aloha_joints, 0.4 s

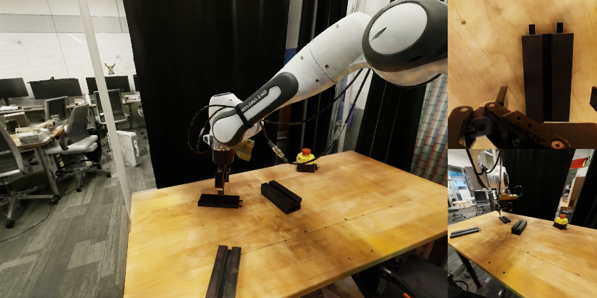R joints -13 41 25 -92 -21 130 -24, 693 102 60, 2 0 -100, -69 72 -1, 85. Camera 94 485 488, 78 -51 -35, -56 -83 -4
[-0.220, 0.713, 0.438, -1.608, -0.365, 2.263, -0.425, 1.00]

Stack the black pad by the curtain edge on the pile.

[-0.178, 0.777, 0.437, -1.508, -0.382, 2.205, -0.453, 1.00]
